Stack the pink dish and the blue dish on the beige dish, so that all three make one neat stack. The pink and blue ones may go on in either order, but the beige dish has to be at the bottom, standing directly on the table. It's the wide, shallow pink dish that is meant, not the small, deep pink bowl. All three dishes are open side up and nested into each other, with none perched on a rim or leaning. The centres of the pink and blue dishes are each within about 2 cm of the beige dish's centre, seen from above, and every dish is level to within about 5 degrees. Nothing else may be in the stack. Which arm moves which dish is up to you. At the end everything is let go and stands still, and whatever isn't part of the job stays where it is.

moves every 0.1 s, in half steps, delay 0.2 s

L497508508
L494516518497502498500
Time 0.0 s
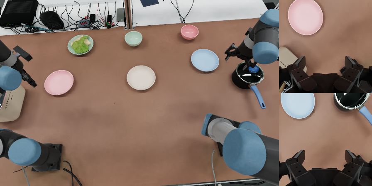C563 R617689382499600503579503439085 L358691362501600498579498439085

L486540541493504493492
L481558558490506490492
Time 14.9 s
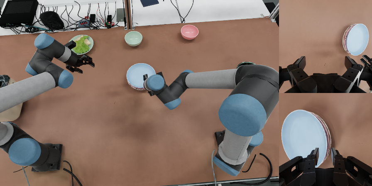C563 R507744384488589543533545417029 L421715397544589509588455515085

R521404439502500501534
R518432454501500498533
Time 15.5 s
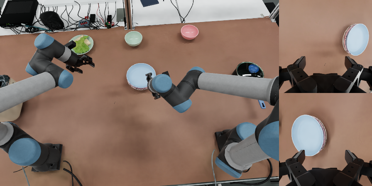C563 R511723371488589544533545417085 L421715397544589509588455515085

hold
hold
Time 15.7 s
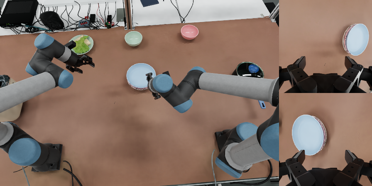C563 R511723370488589544533545417085 L421715397544589509588455515085

hold
hold
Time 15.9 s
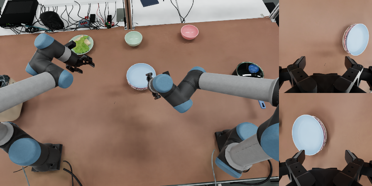C563 R511723370488589544533545417085 L421715397544589509588455515085

hold
hold
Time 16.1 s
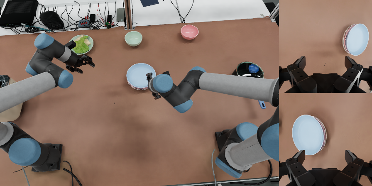C563 R511722370488589544533545417085 L421715397544589509588455515085

hold
hold
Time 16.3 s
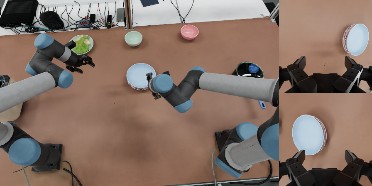C563 R511722370488589544533545417085 L421715397544589509588455515085

hold
hold
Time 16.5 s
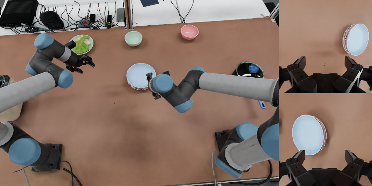C563 R511722370488589544533545417085 L421715397544589509588455515085

hold
hold
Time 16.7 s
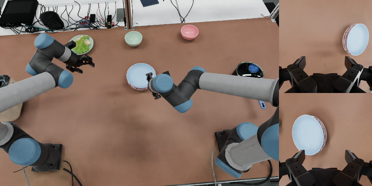C563 R511722370488589544533545417085 L421715397544589509588455515085

done
